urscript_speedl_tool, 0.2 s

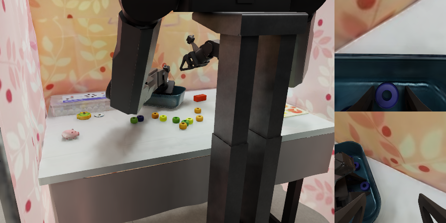R 91 240 1246, -59 61 54, 67 0 74, 67. L 0 372 1224, 23 72 66, 95 -2 -31, 37. Camera 391, 0 34 94, 100 -1 0

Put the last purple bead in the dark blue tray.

speedl(in_tool([0.000, 0.000, 0.000, 0.00, 0.00, 0.00]), a=5) # right
rq_move(83) # right
speedl(in_tool([0.031, -0.018, -0.088, 0.15, -0.01, -0.11]), a=5) # left
rq_move(153) # left
